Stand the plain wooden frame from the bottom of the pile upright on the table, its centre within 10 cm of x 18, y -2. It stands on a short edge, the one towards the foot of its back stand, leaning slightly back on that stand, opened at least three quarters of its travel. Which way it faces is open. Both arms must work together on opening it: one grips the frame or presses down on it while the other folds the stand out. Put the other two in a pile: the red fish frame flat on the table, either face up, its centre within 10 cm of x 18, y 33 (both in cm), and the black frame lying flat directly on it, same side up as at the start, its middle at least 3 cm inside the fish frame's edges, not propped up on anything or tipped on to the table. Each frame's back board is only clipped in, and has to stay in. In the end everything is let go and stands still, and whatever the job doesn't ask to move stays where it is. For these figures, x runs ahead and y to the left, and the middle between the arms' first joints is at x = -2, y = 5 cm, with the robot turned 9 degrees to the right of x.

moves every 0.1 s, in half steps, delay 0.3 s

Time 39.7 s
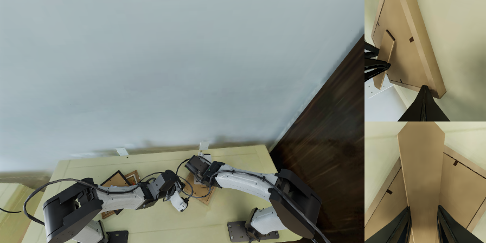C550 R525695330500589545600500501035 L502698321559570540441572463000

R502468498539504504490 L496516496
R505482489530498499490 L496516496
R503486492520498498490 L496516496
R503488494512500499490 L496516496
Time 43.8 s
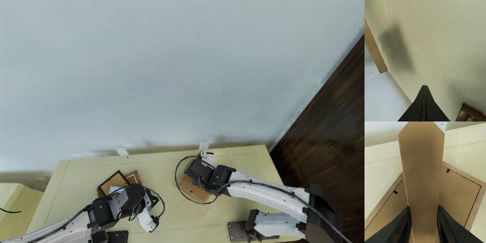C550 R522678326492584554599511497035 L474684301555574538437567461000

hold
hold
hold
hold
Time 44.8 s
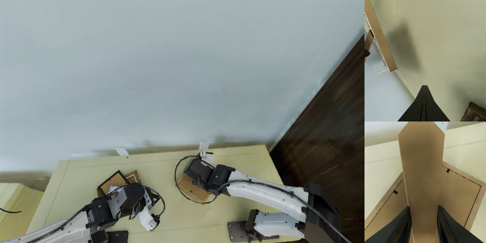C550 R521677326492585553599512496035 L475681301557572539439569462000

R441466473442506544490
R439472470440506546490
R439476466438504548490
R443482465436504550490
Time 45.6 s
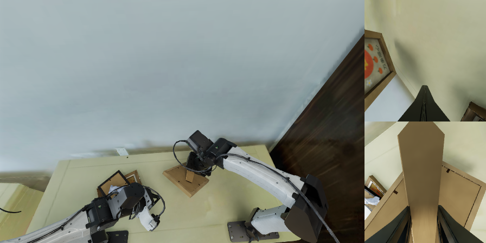C550 R509668325464592512588538473035 L475681301557572539439569462000

R476530454434498548490
R482530453442498542490
R486520453447498537490
R490506457460496528490
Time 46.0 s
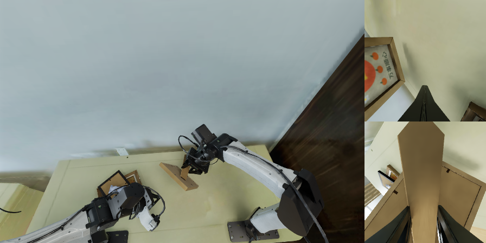C550 R503668326442581495575552459035 L475681301557572539439569462000

R494500462470496519490
R497498466477496514490
R499500472481496512490
R502502474483496510490
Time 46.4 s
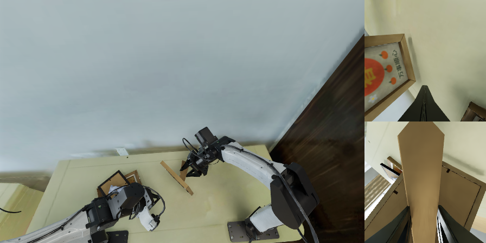C550 R501671324431571483567554449035 L475681301557572539439569462000

R502504474483496508490
R500502478487496507490
R498498482491498507490
R499498490492498505490
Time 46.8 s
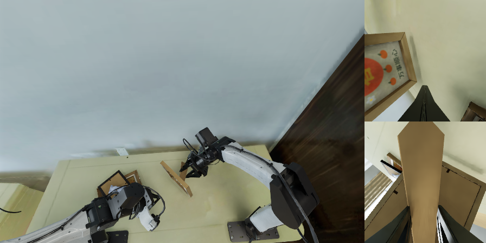C550 R501671323429568481566554447035 L475681301557572539439569462000

R500496496
R498496500
hold
hold
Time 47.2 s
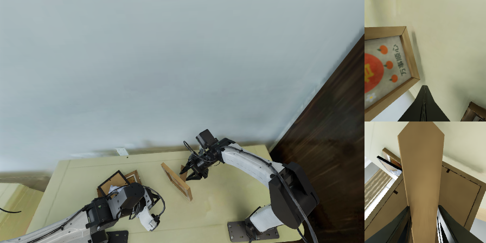C550 R501672321428565476565553445035 L475681301557572539439569462000

hold
R500518500
R500534498500498502490
R502544498
R503546494
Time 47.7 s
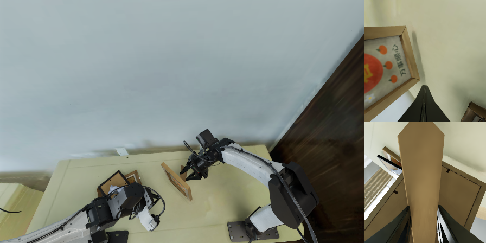C550 R501672320427564476565553445035 L475681301557572539439569462000

R506534499496498504490
R506524503495498507490
R515524509489500509490
R519524510485498513490
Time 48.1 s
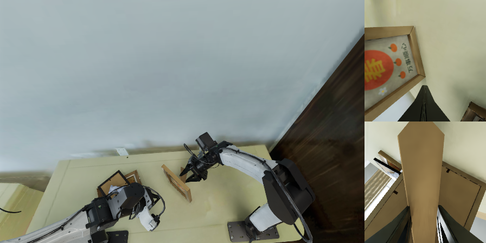C550 R501677321427563475564553445035 L475681301557572539439569462000

R521526512483498516490
R521524512483498516490
R521522512485498515490
R519520512485496515490
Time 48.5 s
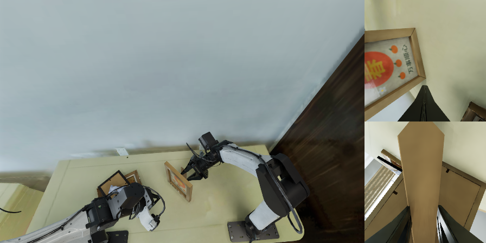C550 R502678323422555471560554440035 L475681301557572539439569462000

R515516513493496509490
R511512511
R507512509506496497490
R505510508506498495490
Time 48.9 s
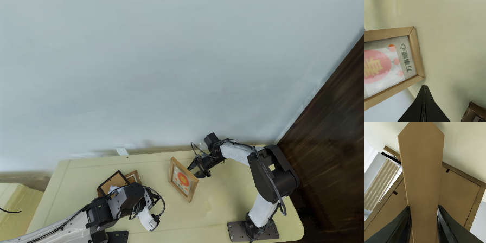C550 R505680325416541465553552433035 L475681301557572539439569462000

R503510508506500495490
R503512508505500493490
R505512506503500494490
R505512506503500494490
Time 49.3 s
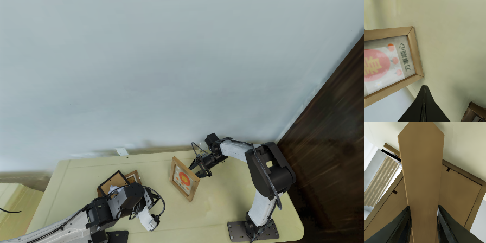C550 R506680325415539464553553434035 L475681301557572539439569462000

R503510508505500493490
R503510508505500493490
R503510506503500494490
R504510504
R504508502
R502508502
R502508500
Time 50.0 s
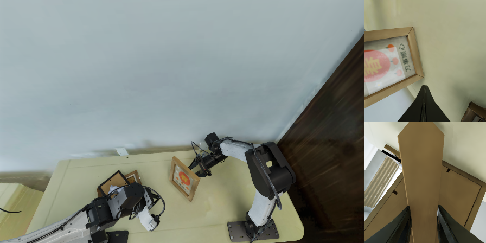C550 R506680326416540464553553434035 L475681301557572539439569462000

R502506500
R502506498
R502506498
R502506498
R502506498
R502506498
R502506498
R502506498
R502506498
R502504498
R500502498
R500498500500500500490
R500498500500500500532
R500498500500500500532
R506492501500500502525
R506472503497500510500
R515458511499500516500
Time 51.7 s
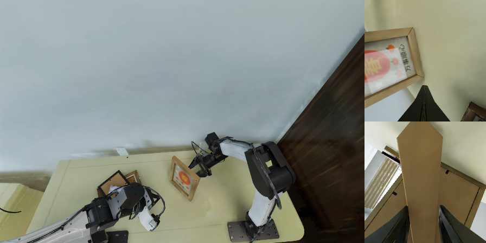C550 R507682326417543465555552435052 L475681301557572539439569462000

R520450520504500518500
R529438529508500521500
R533426535510498523500
R527430536514498525500
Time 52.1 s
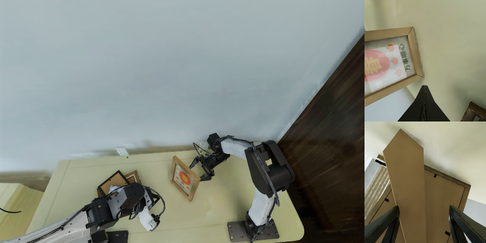C550 R511683326420548463559545433065 L475681301557572539439569462000

R517438537521498526500
R502452526518500524500
R492462521514502523500
R485466515510504521500
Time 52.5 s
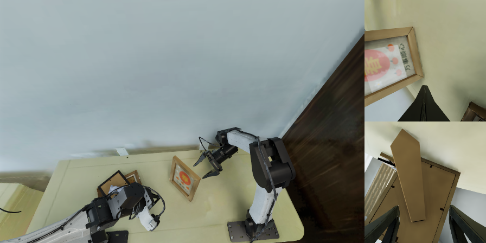C550 R519677329421547461559543432065 L475681301557572539439569462000

R483464514506506520500
R483464514504506518500
R483464514504506518500
R483464514504506518500
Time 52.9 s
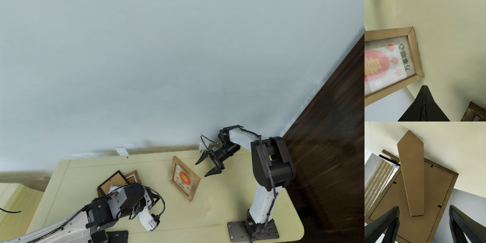C550 R521676330421547461560548436065 L475681301557572539439569462000

R485468509501506516500
R488474505499506514500
R492478503499504510500
R494484503501502506500
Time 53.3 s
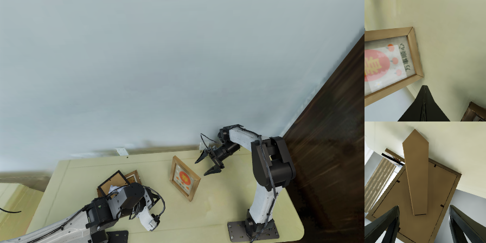C550 R520675331419546462558550436065 L475681301557572539439569462000

R498490502
R500494500
hold
hold
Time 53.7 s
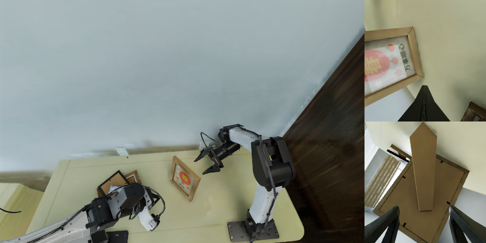C550 R519673332417541464555552434065 L475681301557572539439569462000

hold
hold
hold
hold
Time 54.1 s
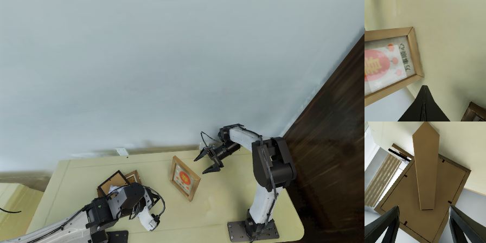C550 R519672332416541464554553435065 L475681301557572539439569462000

hold
hold
hold
hold
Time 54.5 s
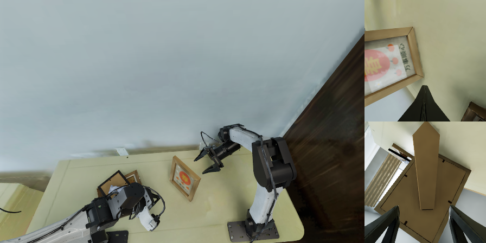C550 R519672332416541464554553435065 L475681301557572539439569462000

hold
hold
hold
hold
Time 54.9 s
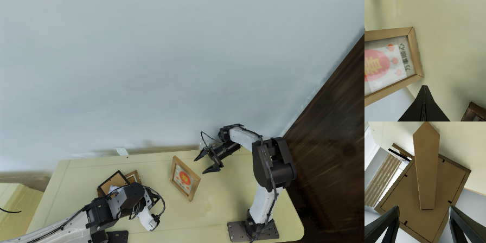C550 R519672332416541464554553435065 L475681301557572539439569462000

hold
hold
hold
hold
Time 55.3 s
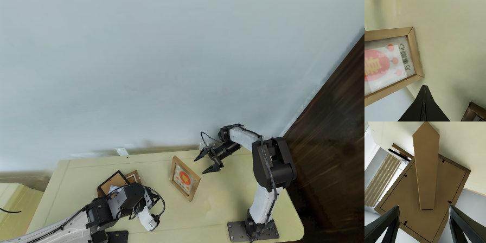C550 R519672332416541464554553435065 L475681301557572539439569462000

done
